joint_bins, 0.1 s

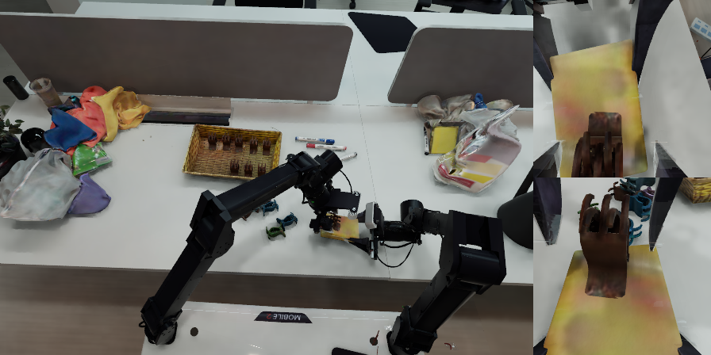R joints -10 102 46 -32 -71 -90, 287 -180 52, 15 93 -33, 99 -17 -2, 60. L joints -49 132 123 -64 24 54, 289 -132 93, -17 -49 -85, -96 28 3, 50. Camera -113 45 896, 56 2 -83, 5 -100 1

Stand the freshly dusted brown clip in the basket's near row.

128 128 128 128 128 128 61 128 128 127 129 128 128 126
